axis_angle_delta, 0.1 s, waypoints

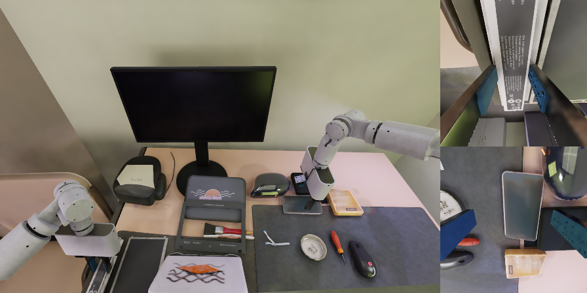R 499 -335 110, 1 0 -100, 100 -6 1, 93. L 299 375 42, -26 2 -96, -8 -100 0, 38. Base. Camera 59 -1 788, 73 -3 -68, -4 -100 0

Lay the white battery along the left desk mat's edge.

right position: 0.1 0.0 0.1; rotation: 0.15 -0.84 0.52 0.1; gripper: 9.4
left position: 0.0 -0.2 -1.4; rotation: -0.51 0.85 -0.15 0.3; gripper: 0.0
base: 0.0 0.0 0.0
